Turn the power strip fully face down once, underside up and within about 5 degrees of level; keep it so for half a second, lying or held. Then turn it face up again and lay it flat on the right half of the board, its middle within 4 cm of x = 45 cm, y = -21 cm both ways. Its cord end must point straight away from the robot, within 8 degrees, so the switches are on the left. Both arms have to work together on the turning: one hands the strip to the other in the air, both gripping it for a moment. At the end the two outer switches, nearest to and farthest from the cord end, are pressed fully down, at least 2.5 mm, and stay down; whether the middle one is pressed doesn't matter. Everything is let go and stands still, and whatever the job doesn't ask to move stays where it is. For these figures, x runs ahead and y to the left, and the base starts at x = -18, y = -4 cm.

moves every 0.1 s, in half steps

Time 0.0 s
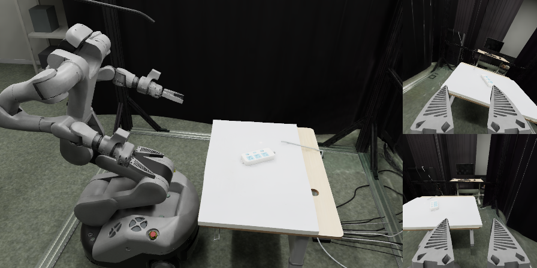C534 R457717511592537486485500401119e300674555 L475714646593535492502471404119e310675645 E500539

B504502501
B509503506
B513505510
B516506511
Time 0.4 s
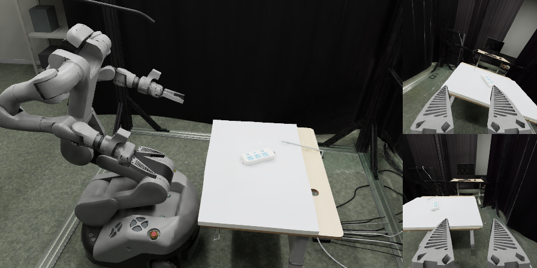C534 R459717511592537487486500401119e301674554 L476714647593535493503471404119e311675645 E500539

B518507512
B519508512
B519508512
B519508512
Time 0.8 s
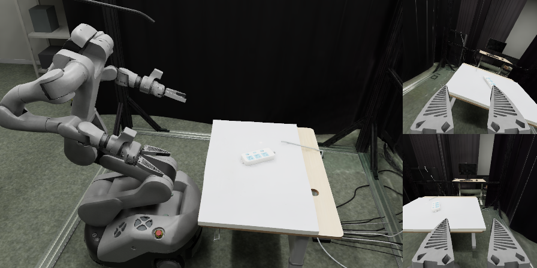C534 R465717514592537489488500401119e306674553 L479714649594535495505471404119e314675644 E500539

B519508512
B519508513
B515506509
B511504506
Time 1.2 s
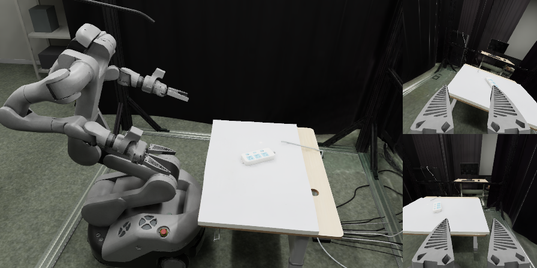C534 R470717516592537491490500400119e311674552 L481714652594535497507471404119e316675642 E500539

B507503503
hold
hold
hold
hold
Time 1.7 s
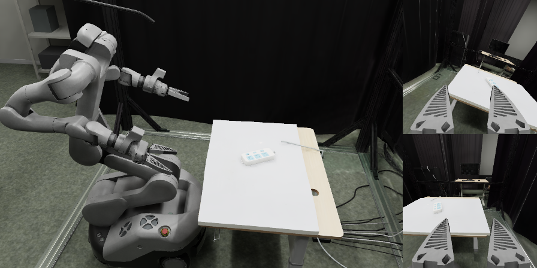C534 R472717516592537491491500400119e313676551 L482714652594535497508471404119e318675643 E500539

R519508513500498502491 L507504491498504500460
R538514528500494504491 L517508483494506500460
R555514536498492504500 L519508479492508501471e515528545
R561514538498492504500 L519506481494508498494e512520559
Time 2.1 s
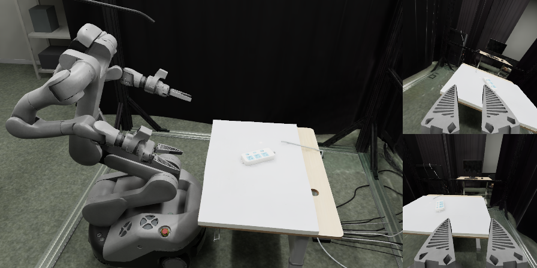C534 R478720521592540495494500400110e317683549 L484714650594535493505468405073e319679646 E500539

R554512532498494502500 L515508483498506500500
R554514532498494504500 L517506485496506500500
R557518536498494504500 L519508481492508501500e519522545
R559514536498494504500 L521510479492508499500e522520555
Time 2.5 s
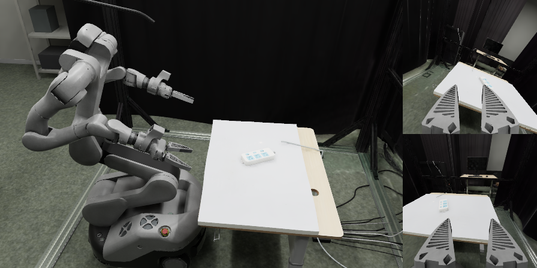C534 R488724529591542499499500400110e329697545 L488716646593534487501464407070e323683654 E500539

R559518536498492504500 L523512478494510500500
R563516536496492504500 L527510478494510498500
R561518536496494504500 L526510474492510499500
R560516534498494504500 L524510474492510501500e532528530
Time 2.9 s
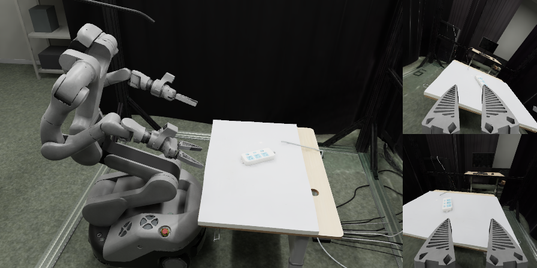C534 R500728537589546503504499400110e345707543 L492718642592533480494459409070e328688659 E500539

R561518536498492506500 L526508474492510501500e534528532
R561516536498492504500 L524510476492510501500
R561514536498494504500 L524512476492510499500
R559518538498494506500 L526510474492510499500
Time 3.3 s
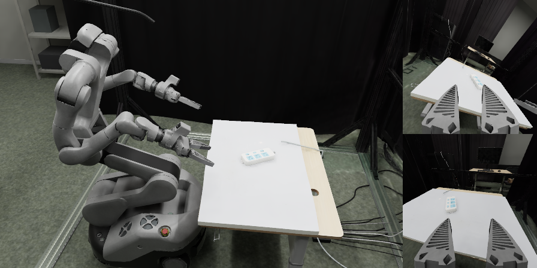C534 R512732546586550508510499401110e362714542 L497721636590532470487453412070e335694664 E500539

R560516534498494504500 L526508474492510501500
R560516534498494504500 L526508474492510501500
R561518538498492506500 L526508474492510499500
R559516536498492506500 L524510476492510499500
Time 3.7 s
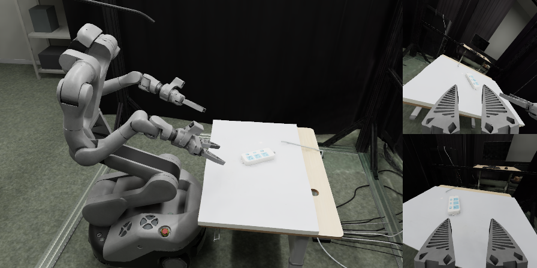C534 R523736553584553511515498401110e375716543 L502722632588530464482449416070e342699666 E500539

R559514540498494504500 L524510474492510499500
R559516544500492504500 L524510474490512501500
R559516538500492506500 L524508472490512501500
R559514542500492506500 L526508476492510499500
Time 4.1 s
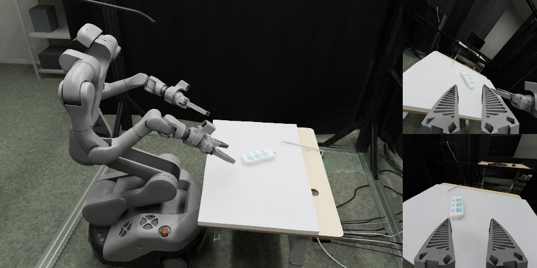C534 R534740560581556515519498402110e389715544 L507725627585527455476444421070e349703669 E500539

R559516548500492506500 L526508472492510499500
R557516546500492504500 L524506474492510501500
R559512546500492504500 L524506474492510501500
R561512548500492504500 L526508472490510499500
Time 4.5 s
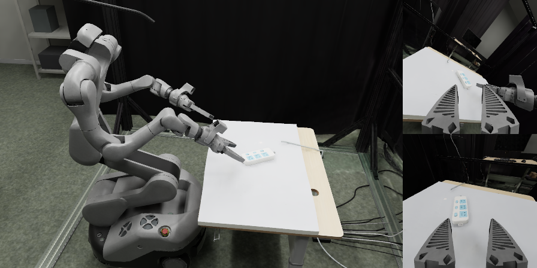C534 R547745569577560519525498403110e403712546 L512727622581524447471439426070e358706671 E500539

R561510548500492504500 L524508472490510499500
R559510546500492504500 L526506476492510499500
R561508546500492504500 L526504476492510499500
R557508544500492504500 L525504478492510499500
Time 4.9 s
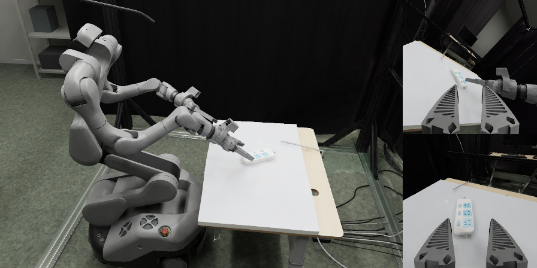C534 R557749576574563522529499404110e415707548 L516729617578521441466435432070e365708673 E500539

R538500532500494502500 L517500485494506498500
R530500526500494500500 L515500489496504498500
R528504528 L513500487496504500500
R528504526502496502500 L513502489496504500500
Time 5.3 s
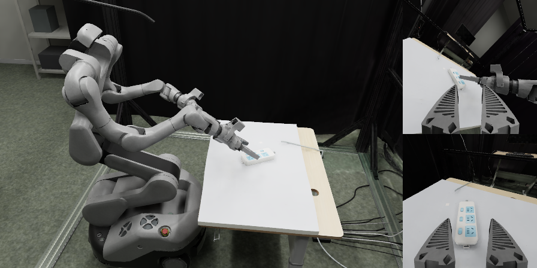C534 R564751581572565524532499405110e422703550 L519730614576519438463433435070e370709674 E500539

R524500522 L509502487496504500500
R521498519500496500500 L507502489496504500500
R515498517 L505500492
R513498515 L506498494498502498500
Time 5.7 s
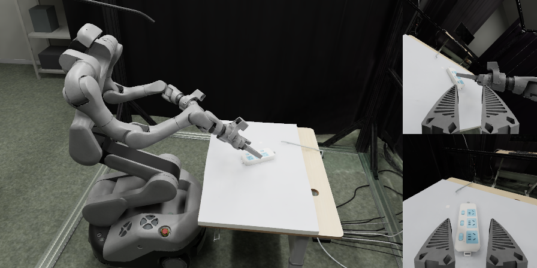C534 R567752583572565525534499406110e426700550 L521731613575518436462432437070e373710674 E500539

R511500513502498502500 L504498494498504498500
R511500513 L504500496
R513498513 L506500496
R511498511 L504500494498502500500
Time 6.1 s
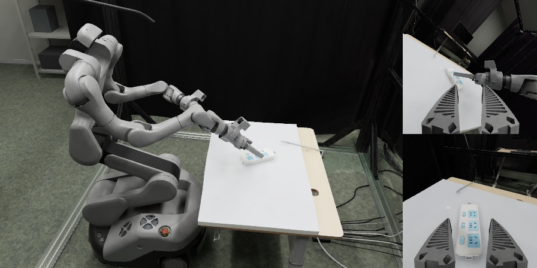C534 R569753585571566526534500406110e428698551 L521731612574517434461431439070e375710675 E500539

R507496508e509496491 L504502496
R504496506e507498489
R504498498
hold
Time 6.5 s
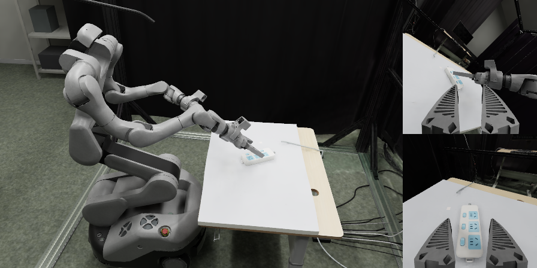C534 R570752586571566526534500406110e429698550 L522731612573517434461431439070e375710675 E500539

R502498504
R502498504
hold
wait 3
R508520503496498506500
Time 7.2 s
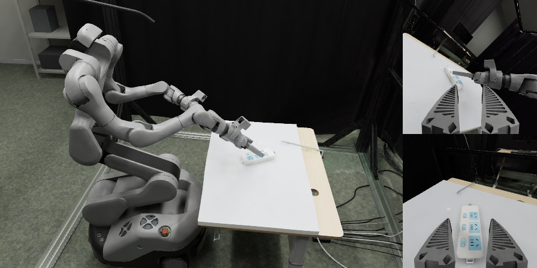C534 R570752586571566526535500406110e429698550 L522731612573516434461431439070e375710675 E500539

R516536507497498510500
R515520509498498506500
R513514509498500504500
R513520509498500506500
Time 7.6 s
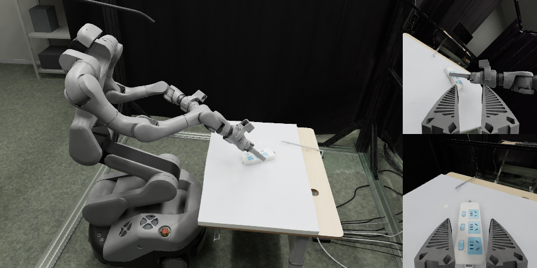C534 R572758587567570525535500406110e435693552 L522731612573516434461431439070e375710675 E500539

R513518509498500506500
R511512507
R508510505500498504500
R506510504e520480499
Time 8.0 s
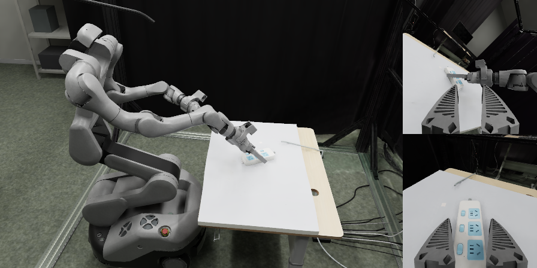C534 R574763588564573525536500407110e439687553 L522731612573516434461431439070e375710675 E500539

R508504505498500502500
R508508499
R506508506500500502500
R504506504
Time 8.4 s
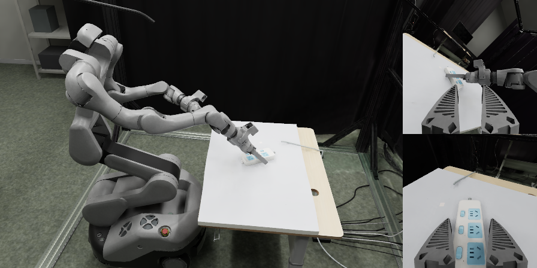C534 R575765588563574523535500406110e442684554 L522731612573516434461431439070e375710675 E500539

R502500506500500502460
R500498506500500502460
R502498504500500500460
R502498502500500500460
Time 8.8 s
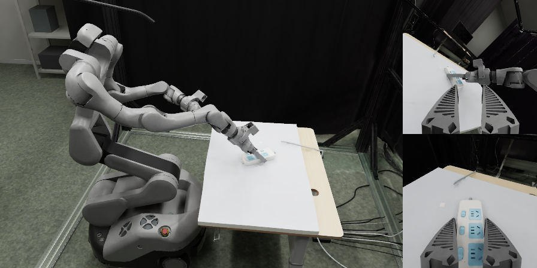C534 R576765588562575523535500406082e443682555 L522731612573516434461431439070e375710675 E500539

R500498502500500500460
R500498502500500500460e501504492
hold
R503498492
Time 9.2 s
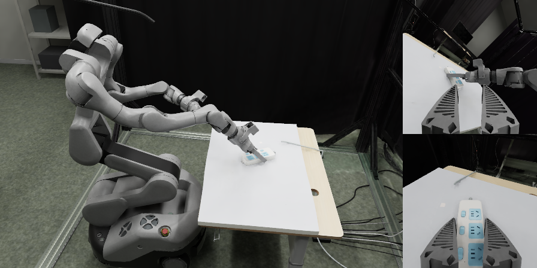C534 R576765589562575523535500406082e443682554 L522731612573516434461431439070e375710675 E500539

hold
hold
hold
hold
hold
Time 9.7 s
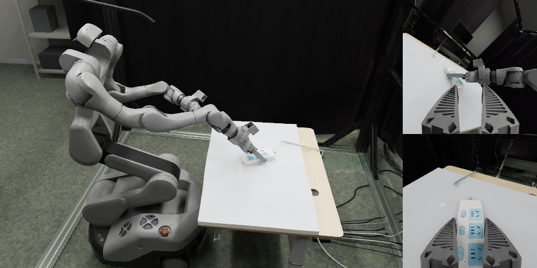C534 R576765588562575523535500406082e443683554 L522731612573516434461431439070e375710675 E500539

hold
hold
R496476498502498498490 L506500494496504500500
R490452497504498496490 L513498485492508501500
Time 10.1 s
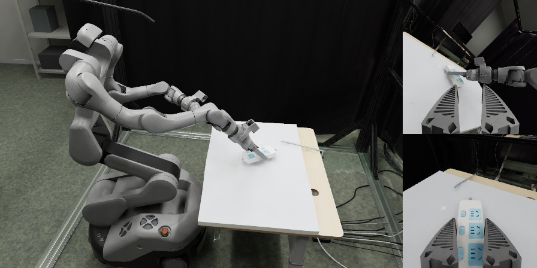C534 R576759589564573524536500407082e441685552 L523731611572515432459430441070e377710675 E500539

R471452492505496492490 L517498485492508501500
R459454487509494487490 L515498485494508500500
R455462483509494487490 L513498485494508500500
R451466479509494483490 L515498483492510501500
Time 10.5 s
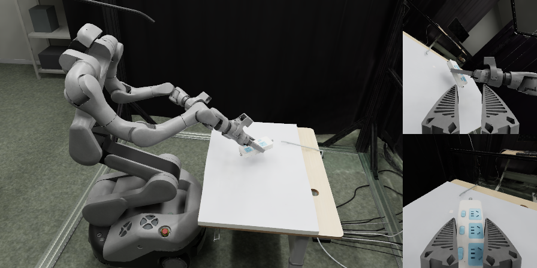C534 R571748588569566530540501408082e433696545 L525731608569512428457428446070e383710676 E500539

R447464480511494481490 L519498479490510501500
R447468480511494481490 L521498481490510499500
R447466480513492479490 L525490478490512499500
R445464480513492477490 L531484478490512499500
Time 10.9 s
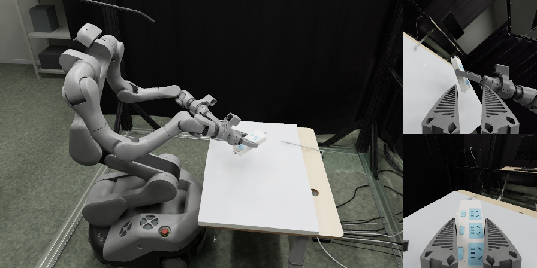C534 R560737584577550540546501411082e415709534 L529730602561506421452424457070e394709678 E500539

R451472479511494481490 L529482478492510501500
R443468480513490477490 L530470476494508500500
R432458474516488471490 L530456470492508501500
R424460473516488469490 L530446470492506499500
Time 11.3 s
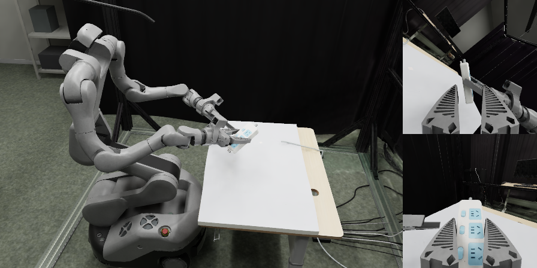C534 R549727580581529550552501415082e398714525 L535723597557502418449422464070e404708677 E500539

R422464475516490469490 L530444470494506498500
R451484485509494483490 L519468481
R480506493 L508488493
R496502496
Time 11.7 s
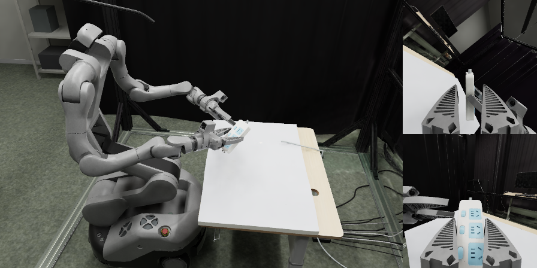C534 R541723578582518555556499417082e387715521 L538718594555499416448422466070e409707676 E500539

R500498496
R500498496
R500498496
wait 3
L511500483
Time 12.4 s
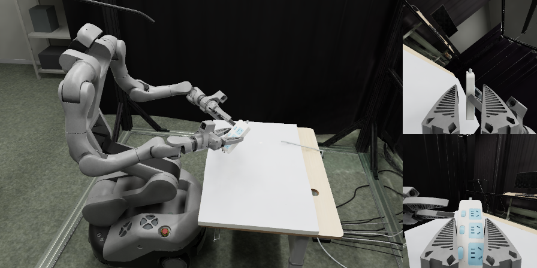C534 R541723578582518555555500417082e386715521 L538718594555500416448421466070e409707676 E500539

L522498468
L518498475
L519498481
L519502481
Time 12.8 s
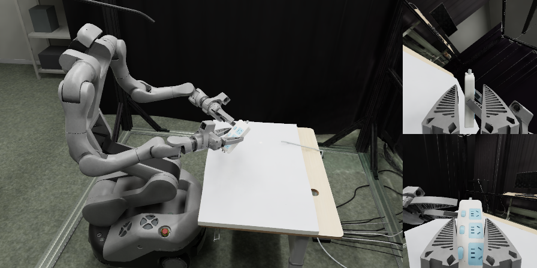C534 R541723578582518555555500417082e386715521 L541717589554499416448421467070e413708673 E500539

L517500483
L513500487
L511502489
L511504489
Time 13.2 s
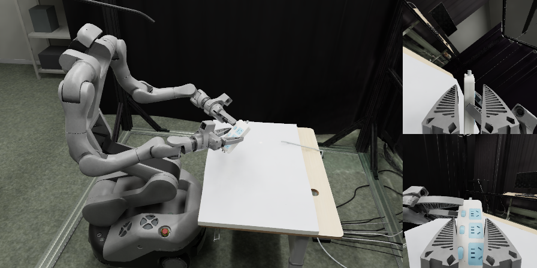C534 R541723578582518555555500417082e386715521 L544717585554499416448421467070e415707671 E500539

L509502491
L509502491
L509502491
L508502493
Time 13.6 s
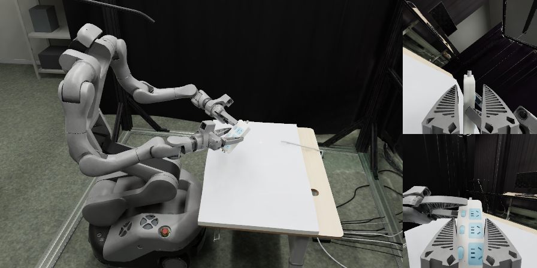C534 R541723578582518555555500417082e386715521 L545717583554499416448421467070e417707670 E500539

L506504498500498500460
L504504502500498500460
L502504502502498500460
L500502502502500500467
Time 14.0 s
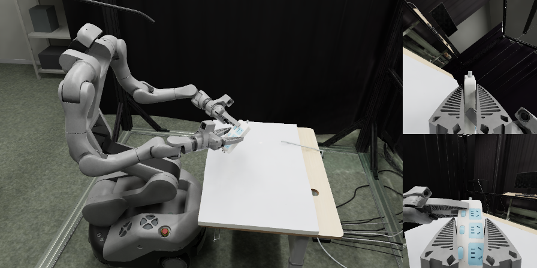C534 R541723578582518555556500417082e386715521 L546717582555499417449421467033e417708669 E500539

L500504502500500500467
L500504502500500500467
hold
hold
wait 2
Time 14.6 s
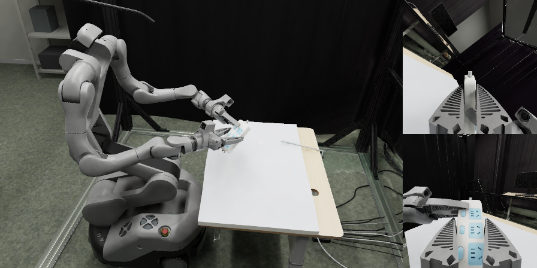C534 R541723578582518555556500417082e386715521 L546717583555499417449421467033e417708670 E500539

R500502500500500500529
R500502500500500500529
R500502500500500500525
R500504500500500500505 L500494498
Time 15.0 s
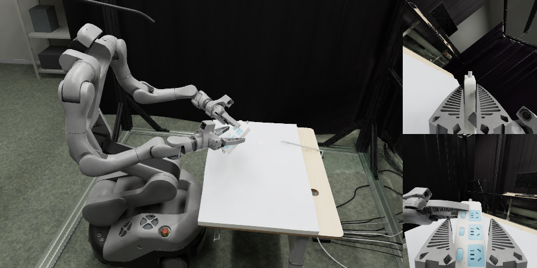C534 R541723578582518555556500417108e386715521 L546718583555500417449421466033e417708670 E500539

L500494498
L500496498
L500496498
R483486489 L500496500
R471474482
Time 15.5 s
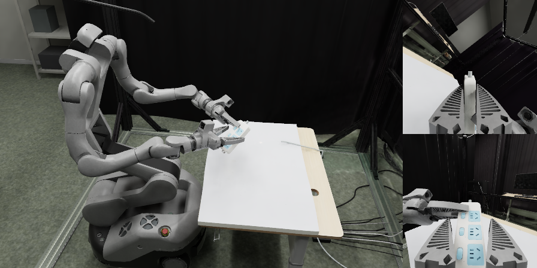C534 R540720576582517554555499417108e385715520 L546718583555500417449421467033e417708670 E500539

R471480484
R475488488 L500498500506500494490
R479488487 L500498500509500487490
R481488489 L498502500509500487490
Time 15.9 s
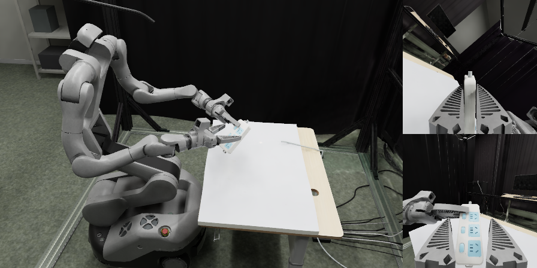C534 R535717573582517554555499417108e381715517 L546717583555500417445425464033e417707670 E500539

R484490493 L498504500507500489490
R486494495 L498504500505500492490
R488496495 L500504500506500494490
R490496495 L498504500506500494490
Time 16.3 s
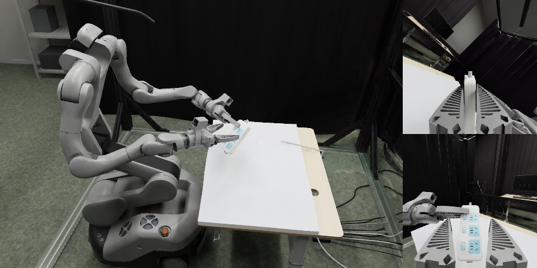C534 R533715572582517554555499417108e379715516 L546717583555500417441429461033e416707671 E500539

R490494495 L498502500505500492490
R490494495 L498504500506500494490
R492498495 L498504500
R494500498 L498504500524500464490
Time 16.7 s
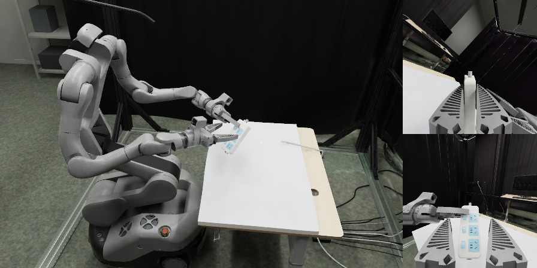C534 R532714571582517554555499417108e378715516 L546717582555500417436437457033e416707672 E500539

R496502500 L498506500547500431490
L498500504553500418490
L498500506553500420490
L498502504553500420490
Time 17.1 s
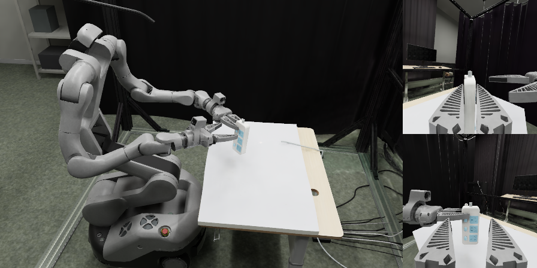C534 R531714571582517555555499417108e378715516 L546717582555500417417499445033e416705675 E500539

L498502502553500420490
L500498504553500418490
L500496504553500418490
L500494502553500420490
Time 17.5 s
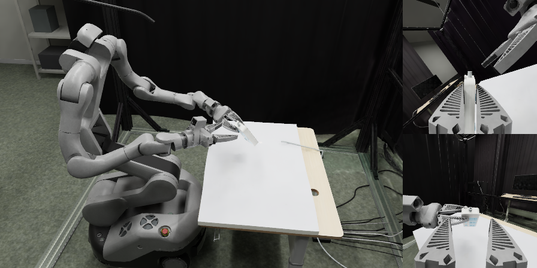C534 R531714571582518555555500417108e378715516 L546718583556500417437565458033e421702678 E500539

L498494500553500420490
L498494500553502420490
L498496500549502427490
L498494500529502454490
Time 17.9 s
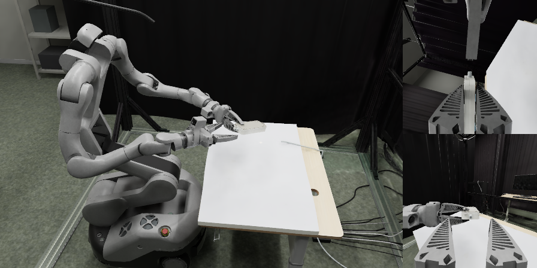C534 R531714571582518555556500417108e378715516 L546718583556500417479597486033e424698681 E500539

L496494498520502469490
L498500498526500464490
L502498502516500477490
L500500504506500494490
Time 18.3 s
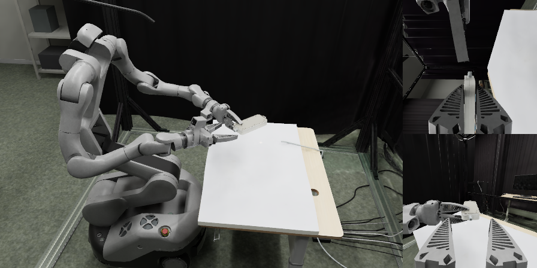C534 R531714571582518555556500417108e378715516 L546717582556500417500600500033e424697683 E500539

L500504502
L500504500
L500506502
L500506502
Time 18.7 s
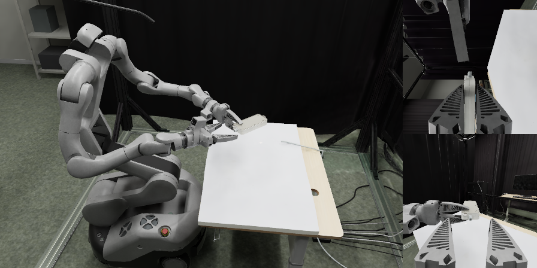C534 R531714571582518555556500417108e378715516 L546717583556500417500600500033e424697683 E500539

L500504502
hold
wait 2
L500500500487500517490
L500500500476500534490
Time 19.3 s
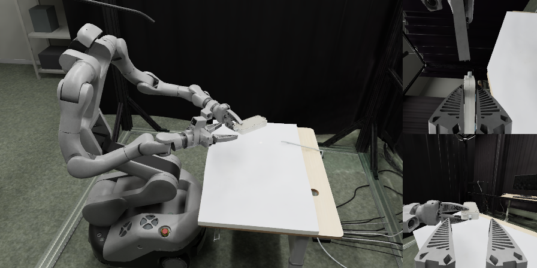C534 R531714571582518555556500417108e378715516 L546717583556500417496600497033e424697683 E500539

L498502496460500557490
L498500496449502574490
L496506496447502580490
L500506500445500582490
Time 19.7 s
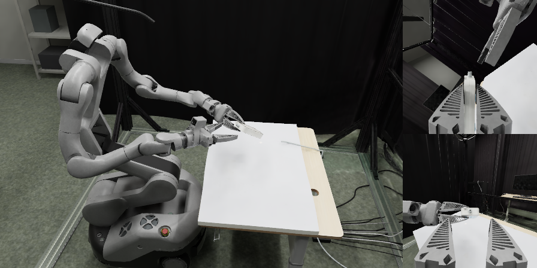C534 R531714571582518555556500417108e378715516 L546717583556500417445575463033e422701678 E500539

L496506494445500582490
L496506494447502580490
L496502494447502580490
L496502494447502580490
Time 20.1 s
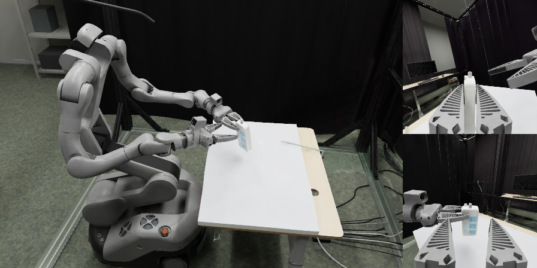C534 R531714571582518555556500417108e378715516 L547717583556500417418513445033e417705675 E500539

L493502492445502580490
L494502494445502580490
L493500492445502580490
L497498492447502580490
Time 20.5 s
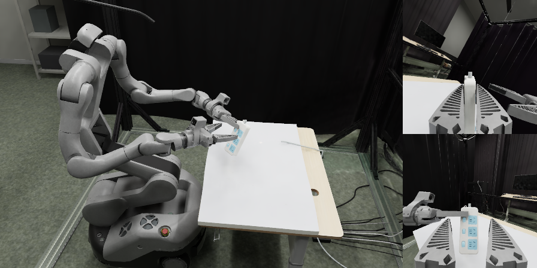C534 R531714571582518555556500417108e378715516 L546718584556500417431445453033e415708671 E500539

L497494490458502561490
L497490490469502544490
L499492492482502523490
L499492492492502505490
